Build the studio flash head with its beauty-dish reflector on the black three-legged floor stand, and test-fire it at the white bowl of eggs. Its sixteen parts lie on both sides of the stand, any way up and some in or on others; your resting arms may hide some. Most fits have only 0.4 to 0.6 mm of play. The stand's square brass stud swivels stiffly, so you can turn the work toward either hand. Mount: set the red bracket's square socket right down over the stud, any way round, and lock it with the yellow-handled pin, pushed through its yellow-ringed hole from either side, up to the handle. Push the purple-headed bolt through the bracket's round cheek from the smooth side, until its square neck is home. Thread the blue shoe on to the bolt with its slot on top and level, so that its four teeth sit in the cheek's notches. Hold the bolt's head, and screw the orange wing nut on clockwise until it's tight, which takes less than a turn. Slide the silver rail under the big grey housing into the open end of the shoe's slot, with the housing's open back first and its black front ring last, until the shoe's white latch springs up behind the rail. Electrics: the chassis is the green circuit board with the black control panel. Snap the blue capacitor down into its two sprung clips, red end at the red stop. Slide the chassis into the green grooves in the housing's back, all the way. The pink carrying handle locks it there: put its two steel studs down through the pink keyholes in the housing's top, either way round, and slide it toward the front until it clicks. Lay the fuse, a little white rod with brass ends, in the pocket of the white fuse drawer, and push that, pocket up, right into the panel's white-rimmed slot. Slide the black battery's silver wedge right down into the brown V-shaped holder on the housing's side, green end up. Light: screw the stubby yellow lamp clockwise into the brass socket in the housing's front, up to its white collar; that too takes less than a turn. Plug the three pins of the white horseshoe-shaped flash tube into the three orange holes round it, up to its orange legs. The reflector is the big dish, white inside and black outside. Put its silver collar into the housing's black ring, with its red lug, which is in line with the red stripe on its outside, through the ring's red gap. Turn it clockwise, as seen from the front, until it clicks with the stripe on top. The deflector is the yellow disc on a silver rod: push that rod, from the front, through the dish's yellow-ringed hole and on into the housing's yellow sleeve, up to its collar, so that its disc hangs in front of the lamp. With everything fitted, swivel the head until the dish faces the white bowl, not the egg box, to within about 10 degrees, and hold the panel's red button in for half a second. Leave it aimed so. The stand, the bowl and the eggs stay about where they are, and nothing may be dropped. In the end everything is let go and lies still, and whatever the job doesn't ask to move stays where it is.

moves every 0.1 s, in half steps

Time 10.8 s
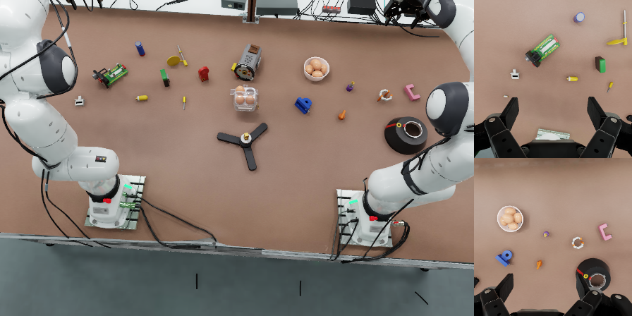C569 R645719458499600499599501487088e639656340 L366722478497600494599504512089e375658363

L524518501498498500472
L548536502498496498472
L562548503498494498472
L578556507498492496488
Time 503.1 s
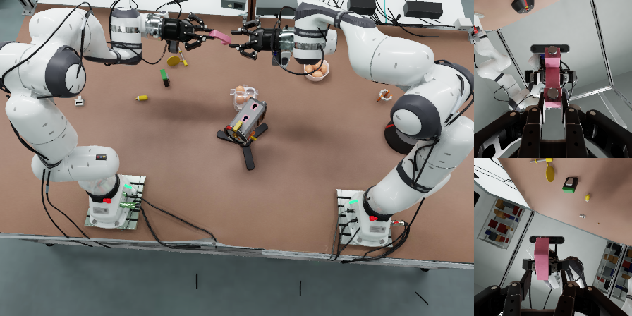C569 R495725449405523521488537408046e617662348 L481723452599500486513464592022e381659365

L494506488
L500506496
L502506504
L504504508
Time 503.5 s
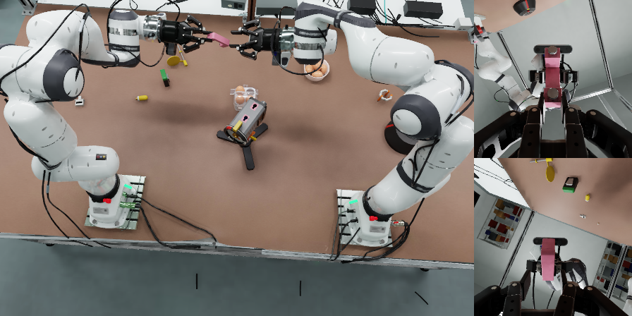C569 R495725449405523521488537408046e617662348 L480724450599502488512464593022e381658362

L504502508
L506502506
L506500506
L506500506
L506500506
L506500506
L506502504
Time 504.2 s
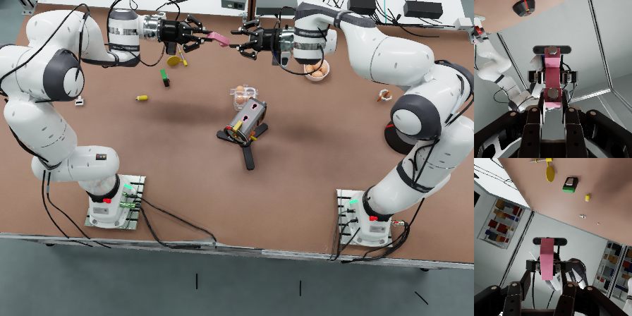C569 R495725449405523521488537408046e617662348 L480724451599502488512464592022e381658362

L506502504
L504504504
L504504504
L502504502
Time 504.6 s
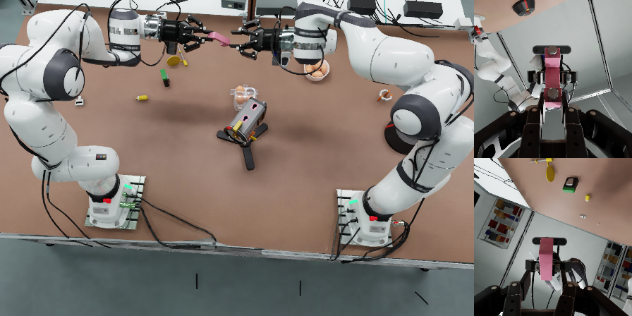C569 R495725449405523521488537408046e617662348 L480724451599502488512464593022e381658363

hold
hold
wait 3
R488502500
R474506505
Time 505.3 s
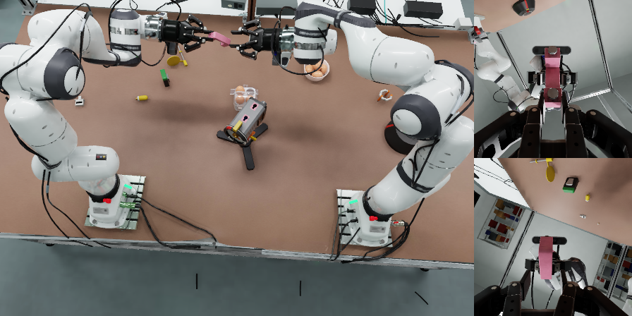C569 R495725449405523521488537408046e617662348 L481724451599502488512464593022e381659363

R474506505
R466510511
R463514518
R459516522
